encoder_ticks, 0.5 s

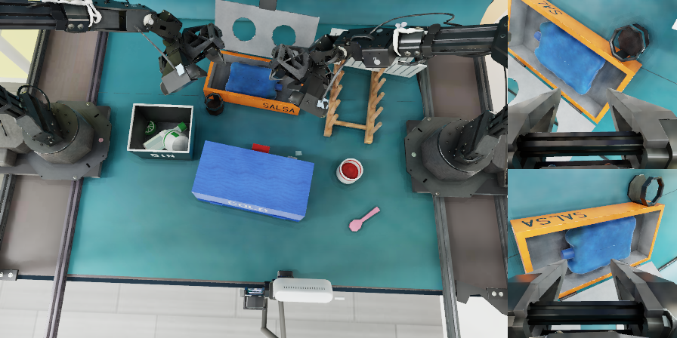R joints -23 6 29 15 26 -116, 144 -51 96, 9 51 -86, 13 85 52, 48. L joints 31 -4 36 -27 33 126, 159 111 117, 3 -52 -85, -25 82 -51, 49. Camera -277 6 836, 27 0 -96, 4 -100 1
1787,2113,2377,2223,2339,733,48,2406,2001,2462,1741,2420,3481,49

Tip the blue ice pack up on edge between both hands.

1789,2122,2381,2218,2337,744,48,2440,2091,2408,1642,2477,3864,48
